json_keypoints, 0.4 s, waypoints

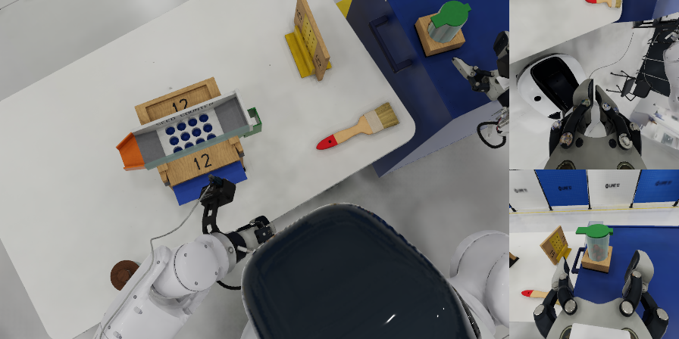R 323 -583 260, 99 -9 -10, -9 -100 0, 99. L 257 -35 234, -6 -70 -71, -24 -68 69, 0. Camera 195 47 1314, 16 -11 -98, -56 -83 0
{"right": {"points": [203.9, -572.6, 272.7, 328.0, -523.5, 260.2, 317.7, -642.3, 260.2]}, "left": {"points": [264.5, 49.8, 319.4, 254.8, -41.4, 241.3, 259.5, -27.8, 227.4]}}

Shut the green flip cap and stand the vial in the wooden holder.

{"right": {"points": [203.2, -572.6, 272.5, 327.2, -523.2, 259.7, 316.9, -642.5, 259.7]}, "left": {"points": [263.4, 49.2, 319.5, 246.3, -66.0, 265.9, 267.1, -4.5, 203.2]}}
